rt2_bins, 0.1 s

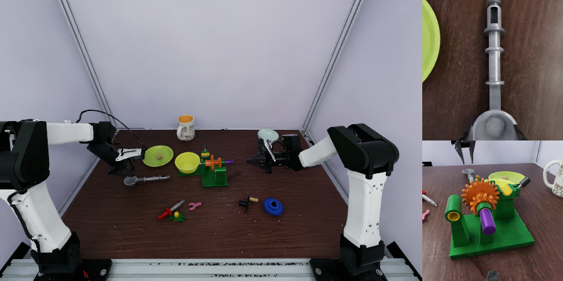R 384 -163 97, 12 97 -21, 99 -12 -1, 0. L 342 331 76, 10 -43 -90, -98 -19 -2, 33. Camera -171 6 665, 77 -1 -63, 0 -100 1

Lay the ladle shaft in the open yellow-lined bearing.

0 128 128 128 128 128 128 255 127 124 120 128 129 127 167
